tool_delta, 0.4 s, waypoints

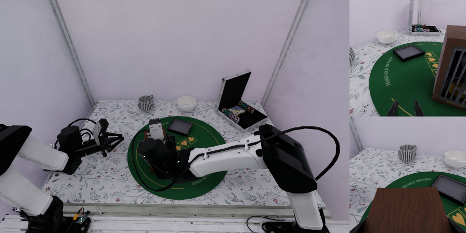R -77 489 441, -24 27 93, 97 0 25, 86. L -238 532 485, 82 15 56, 56 0 -83, 18. Camera 655, 0 65 76, 100 0 0

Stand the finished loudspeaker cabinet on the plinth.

R533500491500499499486 L501500500499500500500
